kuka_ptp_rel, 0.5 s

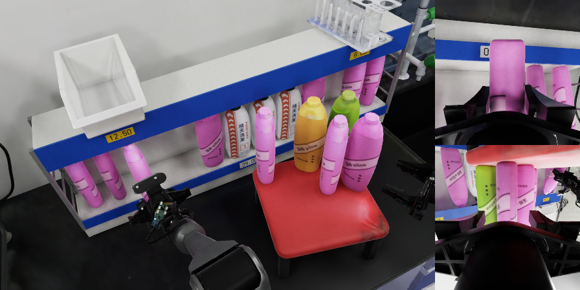R joints 34 52 -4 5 -43 -2, 233 -152 235, 86 51 -2, -51 86 0, 71. L joints 8 107 -62 1 -9 -1, 511 364 155, 85 11 -51, -13 99 0, 44. Camera -99 369 905, 67 -22 -71, -41 -91 -10

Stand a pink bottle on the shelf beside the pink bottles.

R: GRIP(71.9)
L: PTP_REL {A1 0.02, A2 5.41, A3 -15.99, A4 -0.12, A5 10.96, A6 0.10}
L: GRIP(33.2)
